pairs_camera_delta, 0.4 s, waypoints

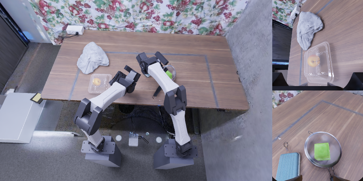R 147 -117 1035, 62 -13 77, 58 74 -34, 66. L -150 -40 972, -49 -34 80, 68 42 60, 41. Camera 981, 1 -49 -87

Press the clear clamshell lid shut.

R: position x=+0 y=+0 z=+0 grip=-1 | L: position x=-16 y=-3 z=-9 rotation rx=+0.8 ry=-4.3 rz=-2.5 grip=-1
